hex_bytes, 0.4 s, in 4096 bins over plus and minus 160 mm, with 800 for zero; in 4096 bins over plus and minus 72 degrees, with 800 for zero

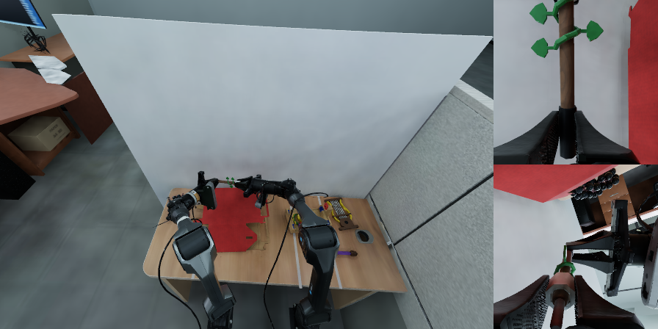R -17 700 549, -90 29 32, -40 -30 -87, 22. L -125 726 579, 52 27 81, 13 91 -40, 15. Camera 924, 2 72 69, 100 -3 0

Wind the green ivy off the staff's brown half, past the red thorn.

80080080080E7F1349E428047FB807800800800FFF
